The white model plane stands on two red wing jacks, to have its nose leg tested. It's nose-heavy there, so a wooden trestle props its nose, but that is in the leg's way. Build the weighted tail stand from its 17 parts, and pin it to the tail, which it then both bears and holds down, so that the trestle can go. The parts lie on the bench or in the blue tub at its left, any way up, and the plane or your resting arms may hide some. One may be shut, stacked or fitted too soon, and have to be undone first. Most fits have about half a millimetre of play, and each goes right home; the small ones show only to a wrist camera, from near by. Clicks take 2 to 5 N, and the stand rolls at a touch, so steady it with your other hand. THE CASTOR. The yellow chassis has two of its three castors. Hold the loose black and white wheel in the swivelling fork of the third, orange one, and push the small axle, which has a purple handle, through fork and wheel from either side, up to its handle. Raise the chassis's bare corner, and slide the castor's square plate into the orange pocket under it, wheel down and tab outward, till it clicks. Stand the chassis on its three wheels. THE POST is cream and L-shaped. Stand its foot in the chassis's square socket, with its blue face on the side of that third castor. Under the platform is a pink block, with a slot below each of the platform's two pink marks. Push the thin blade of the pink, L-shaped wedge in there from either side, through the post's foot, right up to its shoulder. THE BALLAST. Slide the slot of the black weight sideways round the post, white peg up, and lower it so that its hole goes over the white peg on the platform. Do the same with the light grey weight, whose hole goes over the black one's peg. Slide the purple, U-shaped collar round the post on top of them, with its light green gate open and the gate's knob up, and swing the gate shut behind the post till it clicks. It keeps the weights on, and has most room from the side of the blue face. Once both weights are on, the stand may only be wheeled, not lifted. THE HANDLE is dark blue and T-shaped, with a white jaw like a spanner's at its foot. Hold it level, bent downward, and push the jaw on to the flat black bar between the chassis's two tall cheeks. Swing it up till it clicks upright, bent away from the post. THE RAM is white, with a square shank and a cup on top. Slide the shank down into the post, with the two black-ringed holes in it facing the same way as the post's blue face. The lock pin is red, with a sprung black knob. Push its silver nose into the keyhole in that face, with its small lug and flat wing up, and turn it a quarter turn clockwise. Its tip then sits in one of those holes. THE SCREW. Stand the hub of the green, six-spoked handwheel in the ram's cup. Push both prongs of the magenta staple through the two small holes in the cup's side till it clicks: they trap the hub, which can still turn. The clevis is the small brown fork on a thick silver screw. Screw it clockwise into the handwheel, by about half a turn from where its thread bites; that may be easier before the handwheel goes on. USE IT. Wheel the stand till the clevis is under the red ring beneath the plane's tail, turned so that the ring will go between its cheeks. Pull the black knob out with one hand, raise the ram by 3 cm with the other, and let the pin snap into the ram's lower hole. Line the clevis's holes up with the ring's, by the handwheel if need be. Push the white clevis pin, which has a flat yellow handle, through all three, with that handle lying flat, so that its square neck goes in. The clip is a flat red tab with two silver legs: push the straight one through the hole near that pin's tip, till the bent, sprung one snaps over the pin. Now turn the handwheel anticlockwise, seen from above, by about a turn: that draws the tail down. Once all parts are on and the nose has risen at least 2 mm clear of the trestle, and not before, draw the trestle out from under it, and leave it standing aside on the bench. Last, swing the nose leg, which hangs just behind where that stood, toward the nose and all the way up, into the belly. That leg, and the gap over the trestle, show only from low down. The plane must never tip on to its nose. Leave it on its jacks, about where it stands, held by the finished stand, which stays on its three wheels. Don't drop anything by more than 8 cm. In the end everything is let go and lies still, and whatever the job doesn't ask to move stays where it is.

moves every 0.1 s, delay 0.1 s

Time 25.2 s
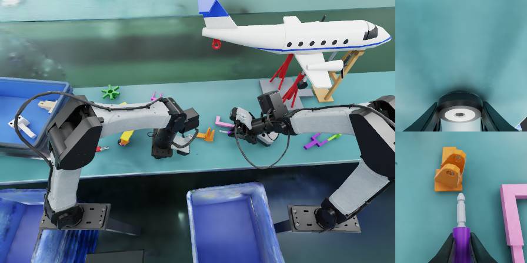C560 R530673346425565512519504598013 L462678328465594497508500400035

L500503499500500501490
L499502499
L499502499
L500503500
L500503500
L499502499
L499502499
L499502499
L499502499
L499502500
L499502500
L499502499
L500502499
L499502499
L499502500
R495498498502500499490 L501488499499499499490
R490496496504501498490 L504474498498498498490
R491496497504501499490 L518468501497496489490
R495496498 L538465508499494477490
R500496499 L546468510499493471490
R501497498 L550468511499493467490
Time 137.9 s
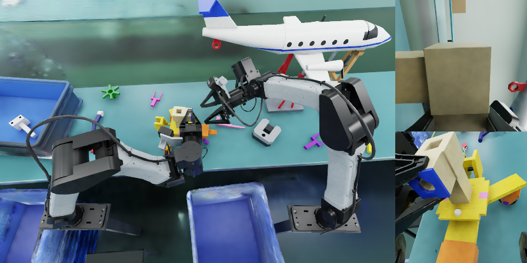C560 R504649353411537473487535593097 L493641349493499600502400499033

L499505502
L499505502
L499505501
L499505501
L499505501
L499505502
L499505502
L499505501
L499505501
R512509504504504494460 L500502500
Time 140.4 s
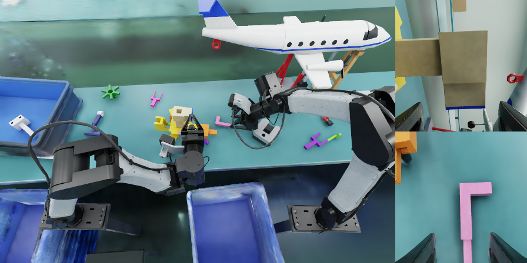C560 R533669357435576511522504598046 L495642342494500600503400500064

R510498500502501498500 L496496488
R509498500 L496496490
R508498499 L496496492
R507499499 L497497492
R505500498 L498497492500500500500
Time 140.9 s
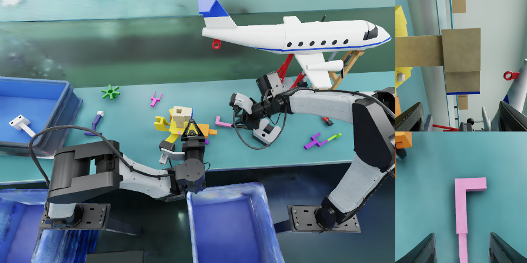C560 R534669358437576514523501597046 L495642337493499600502400500064

R503501499 L499498493
R501501499 L498498496
R500501499 L498497498
L497497500
L497497500
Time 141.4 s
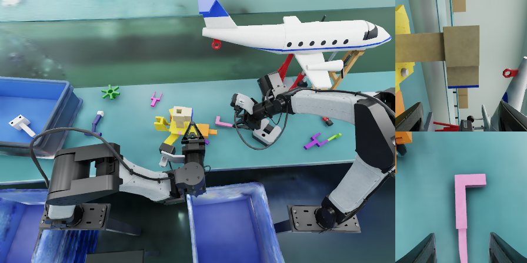C560 R535669358437577514523501597046 L495642335494499600503400500064

L498497500
L498497500
L498497500
L498497500
L499496500
L499496500
L500496500
L500496500
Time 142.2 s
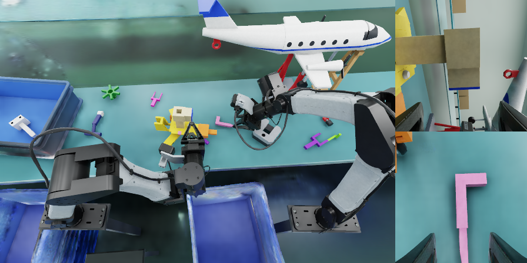C560 R535669357437577514523501597046 L495642335493499600504400500064

L500496500
R493505502501499501500 L500497500
R487510503502499502500 L500498500
R488511502
R489520498497499499500
R489525496495499498500
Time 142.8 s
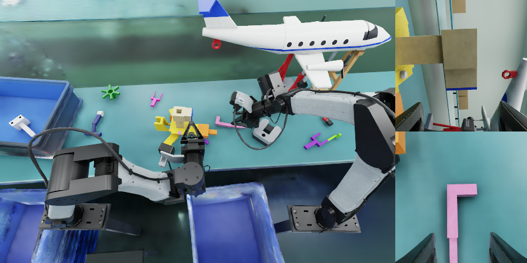C560 R533668360435574518522496597046 L495641335493499600503400500064

R489526497495500498500
R490522498496500499500
R490519499496501499500
R491519498496500499500
R490519498496500499500
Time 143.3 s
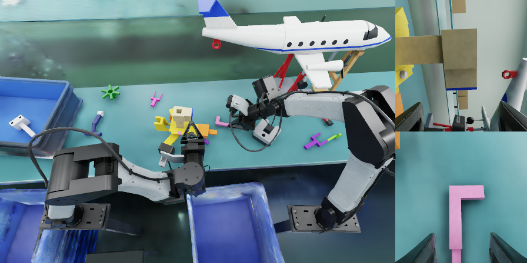C560 R531673360435575516522497598046 L495641335493499600503400500064

R492517498497500499500
R492516498497500499500
R493516497496500498500
R494516497496500498500
R494514498496500498500
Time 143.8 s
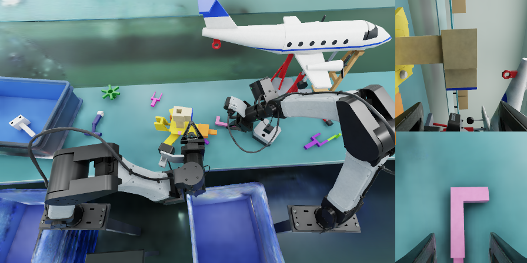C560 R529675360436575516521498598046 L495641335493499600503400500064

R495511498497500499500
R495510499497500499500
R495510499497500499500
R495510499497500499476
R495507500498500499476
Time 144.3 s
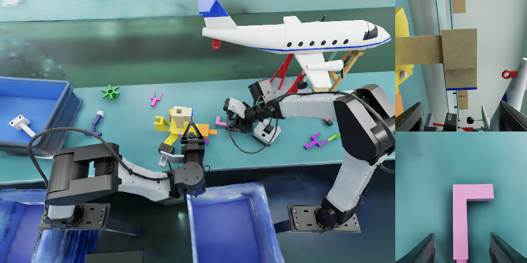C560 R529677359436576514521499598039 L495641335493499600503400500064

R496502502499501500489
R497500503
R499500502
hold
R500500501501500500478
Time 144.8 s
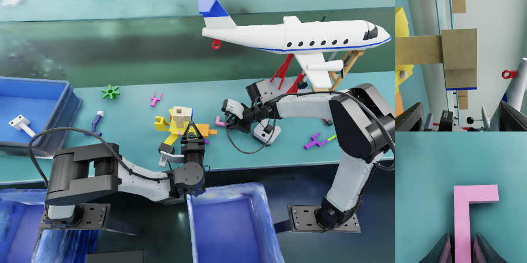C560 R528678359437576513522501598022 L495641335493499600503400500064

R500500500501500500478
R500500500500500500489
R500500500500500500489
R500500500500500500489
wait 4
R499485500501498501490 L506495500499504507464
R498470499502497502490 L511491499499509515464
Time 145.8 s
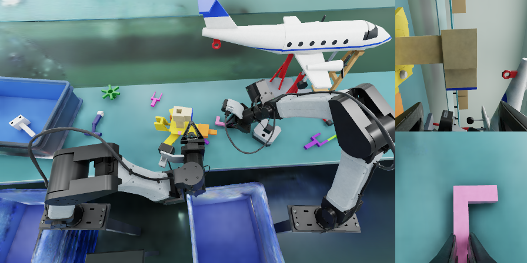C560 R528678359437576513522501598012 L495641335493500600505400500055

R497470500503497502490 L510491500499508511483
R490459505511492507490 L514490499499512514500
R484451508518487512490 L517491498499514520500
R480447507522483514490 L519488496499517523500
R478446505523481515490 L520487495499518525500
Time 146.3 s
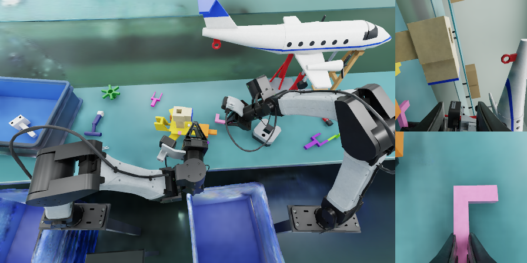C560 R527672360434574514517497598012 L498636335502501600521402500028

R481449501523481515490 L519489493499519526500
R483451499524480515490 L519491492499520526500
R487454493524480515490 L518492490500520525500
R491459487524480514490 L516493489500521525500
R496466480523481512490 L514496487500521526500
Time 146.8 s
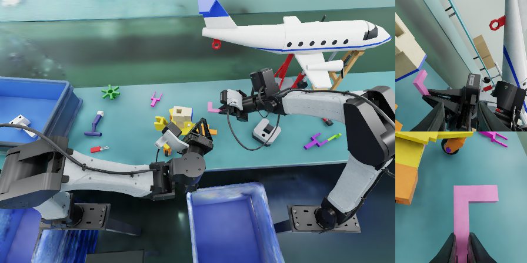C560 R519659363420557519500469595012 L503629333522506597548412495028

R500472477522482511490 L512498486500521526500
R502475474522482510490 L511500485501521525500
R504476472522482510490 L510502484501521524500
R506477470522483510490 L507505485501520524500
R507477469523483510490 L506506485501520524500
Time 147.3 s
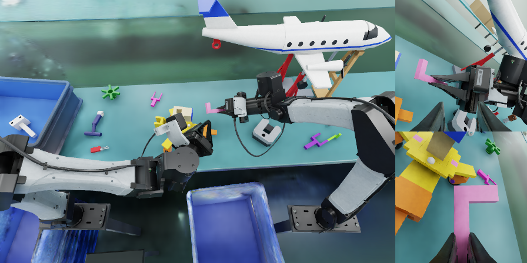C560 R517651357410541515488443581012 L505624328540516590568429482028

R509479468523484509490 L505508485501521523500
R511481467523484509490 L505509484502521522500
R512482466524485509490 L506512485502521522500
R514483466524485509490 L507515485502521523500
R514485467522487508490 L511519488502521521500
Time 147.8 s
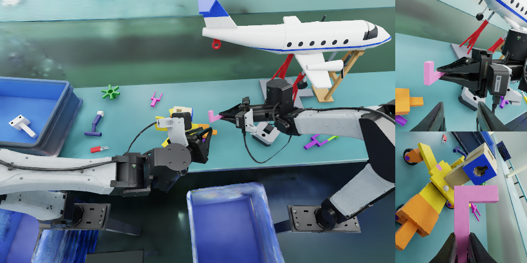C560 R519646347404526508483420558012 L506624322555528579578449464028

R514487470520488507490 L514517492502519517500
R513489473517490506490 L514515496502516514500
R511491480512493504490 L511512498502512510500
R511493483509495503490 L511511501502509509500
R510494485508496503490 L511513503501507508500
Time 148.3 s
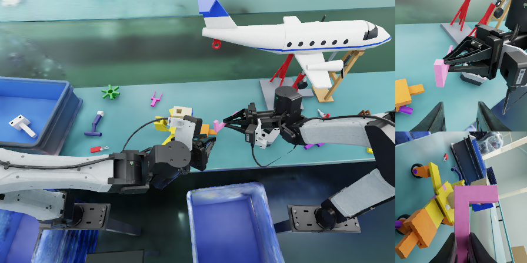C560 R521643339402518501484409538012 L509628319564536568577462448028

R511495485507496503490 L511514505501506508500
R511495485507496502490 L512516505501506508500
R511495485507496502490 L512517505501506508500
R511494485507497503490 L512517505500506508500
R510496488506497502490 L511514505500504507500
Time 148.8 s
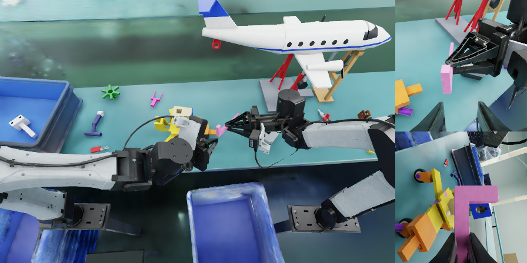C560 R522642336401516499485406531012 L511630319566539564575467443028

R509497491503498502490 L509511504500503505500
R508496493503499501490 L507510504500502504500
R508496493 L506510504500502504500
R507497494 L506510504500501504500
R507497494 L505510504500501504500
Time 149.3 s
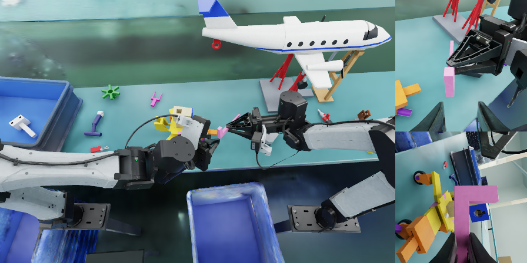C560 R523642334401514498486405528012 L512631319567540563574469441028

R505498495 L504508503500501503500
R504499497 L502505502
R502500498 L502501501
hold
hold
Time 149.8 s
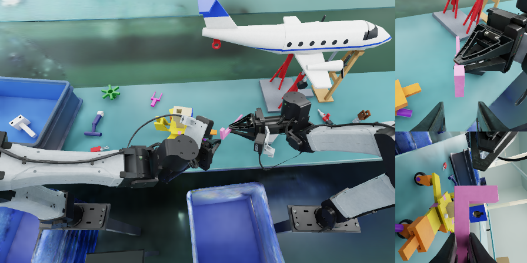C560 R525641333401514498486405527012 L513633320566542562575471440028

hold
hold
L505503506499499502500
L511505511498499503500
L510504510
L509504508
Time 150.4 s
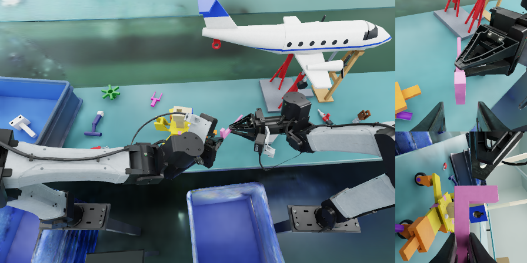C560 R525641333401514498486405527012 L515634323565544562576472441028

L508503506
L509504507
L506502505
L506500504
L506498504
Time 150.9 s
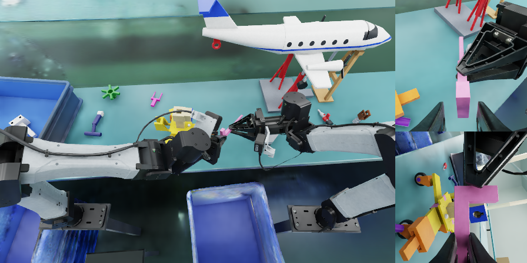C560 R525641333401514498486405527012 L518637325564546562576473441028

L507500505
L506500505
L506500505
L505499504
L504498502
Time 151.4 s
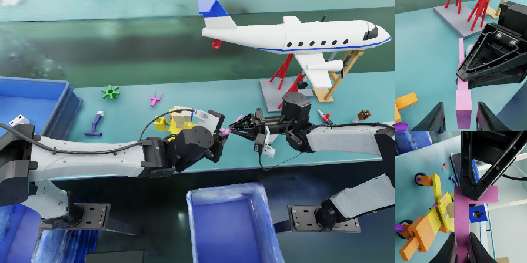C560 R525641333401514498486405527012 L520638327564546562576473441028

L503498501
L503497501
L503497501
L502497501
L502497501500499499485
L501498500500499499485
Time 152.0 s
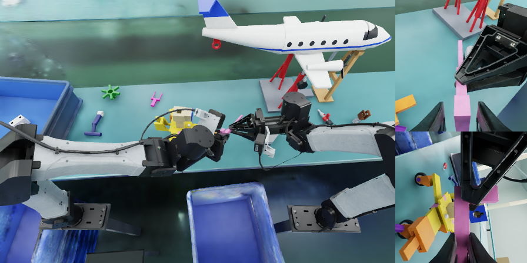C560 R525641333401514498486405527012 L520638328564545562576472441025

L500499500500499500492
hold
hold
hold
L499501500500499500487
L499501500500499500487
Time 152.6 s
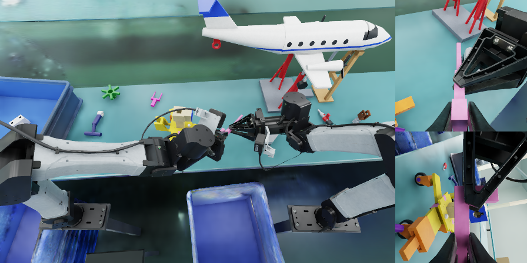C560 R525641333401514498486405527012 L521637328564545562576472441011

L499501500500499500491
L499501500500499500491
L499500501500499500491
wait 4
R500500500500500500514
hold
hold
R500500500500500500491
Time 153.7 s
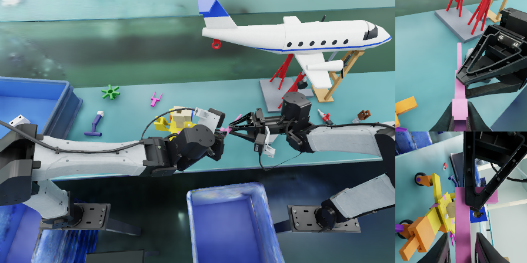C560 R525641333401514498486405527024 L520637328563545563577472443010

R500500500500500500491 L501501498
R500500500500500500495 L501501498
L501500498
hold
hold
R500500500500500500516
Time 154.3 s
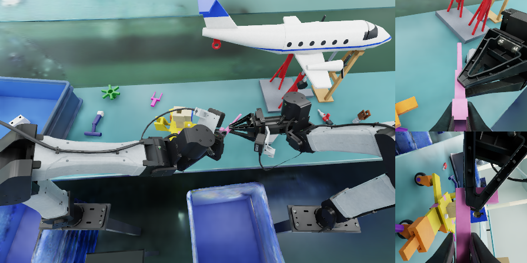C560 R525641333401514498486405527016 L520637328563545563577472443010

R500500500500500500516
R500500500500500500507
hold
hold
hold
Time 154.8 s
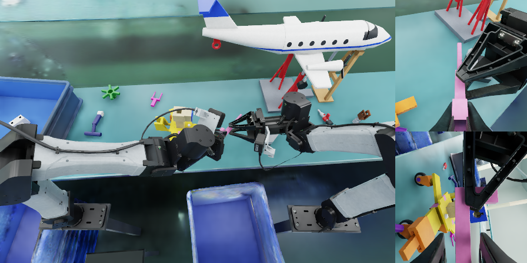C560 R525641333401514498486405527031 L520637328563545563577472442010

hold
hold
R515499498498499500500
R529499496497498500500
R529496498 L485496501498501501491
R519493498502497502500 L471492501495501502491
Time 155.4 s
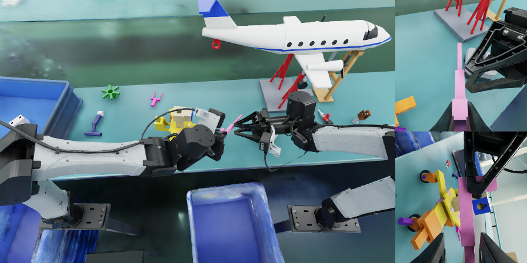C560 R530642334401516499485407533031 L520638328564546562577472442009

R511494499503498502500 L464486500494501501491
R502495501497500502540 L464469503498502497491
R496498501490501502540 L467463503501503495491
R492501501485502502531 L468467502502503497491
R491507502479503501514 L468469501503503497491
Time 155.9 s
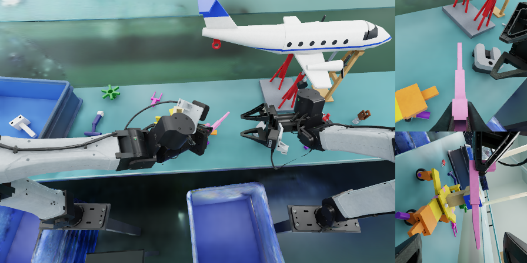C560 R534638335401513500488406533074 L508631329564549559576472442009

R488513501476503500506 L467469501504502497491
R488515501475504499500 L467469501505502497491
R486515502472505499500 L491479496503499498491
R485515503470505500500 L514492490501497500491
R484518504467506500500 L517501492500497501491
